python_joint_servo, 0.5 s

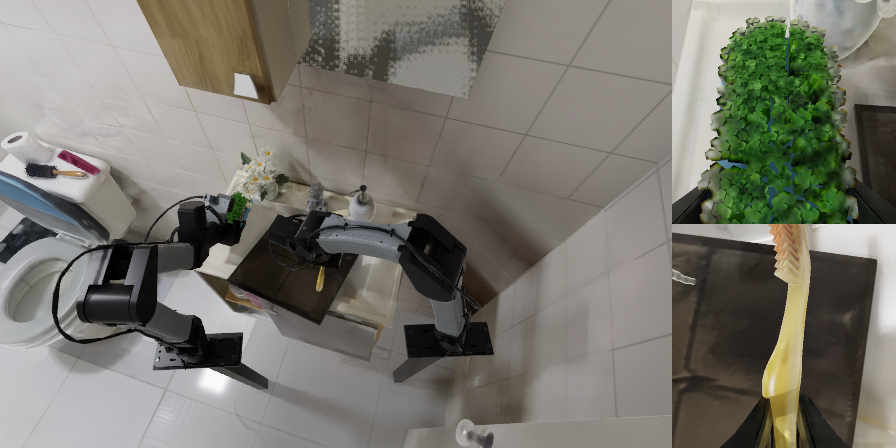R joints 63 110 82 -59 19 80, 216 -11 83, 31 -11 -95, -31 -95 1, 15. L joints -3 87 25 21 14 9, 348 250 47, 71 -28 -65, -34 -94 4, 59. Camera -170 -29 965, 47 -1 -88, -4 -100 -1
right.servo_j([1.093, 1.924, 1.424, -1.029, 0.326, 1.395])
right.gripper.move(0.015)
left.servo_j([-0.057, 1.527, 0.429, 0.370, 0.246, 0.159])
left.gripper.move(0.059)

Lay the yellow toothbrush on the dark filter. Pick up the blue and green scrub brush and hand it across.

right.servo_j([1.142, 2.230, 1.830, -1.218, 0.221, 1.474])
right.gripper.move(0.000)
left.servo_j([-0.057, 1.527, 0.429, 0.372, 0.246, 0.159])
left.gripper.move(0.018)
